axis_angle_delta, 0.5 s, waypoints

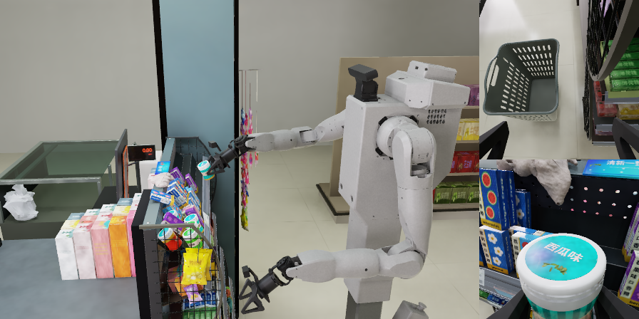R 694 -262 143, 82 30 -48, 29 -95 -10, 51. L 600 280 -161, 78 6 -62, -3 -99 -14, 89. Base. Camera 764 1515 846, -11 -93 -34, -99 12 0

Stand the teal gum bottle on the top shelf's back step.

right position: -0.2 -17.6 -0.3; rotation: 0.70 0.65 0.31 4.2; gripper: 4.0
left position: 0.0 0.0 0.0; rotation: 0.30 0.95 0.08 0.1
base: 0.0 0.0 0.0
